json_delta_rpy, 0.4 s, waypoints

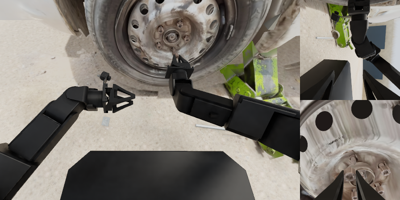R 662 -88 359, 100 1 2, -1 100 9, 20. L 455 92 358, 12 -96 -24, -7 -25 97, 49. Base. Camera 220 25 761, 50 0 -87, 0 -100 0

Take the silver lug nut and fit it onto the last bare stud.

{"right": {"position": {"x": -0.2, "y": 3.6, "z": 0.1}, "rotation": {"roll": 0.3, "pitch": 0.0, "yaw": 0.2}, "grip": 0.08}, "left": {"position": {"x": -0.2, "y": -0.2, "z": -0.1}, "rotation": {"roll": 0.0, "pitch": 0.1, "yaw": 0.0}, "grip": 0.50}}
